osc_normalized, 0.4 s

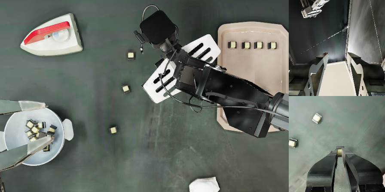R 271 -41 60, 31 25 -92, 61 -79 -1, 12. L 147 130 368, 19 -93 33, 98 20 1, 42. Camera 145 7 861, 7 0 -100, -1 -100 0

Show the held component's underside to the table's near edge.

[-0.221, -0.050, 0.582, -0.188, 0.339, -0.415, 1.00, 0.000, 0.000, 0.000, 0.000, 0.000, 0.000, -0.39]
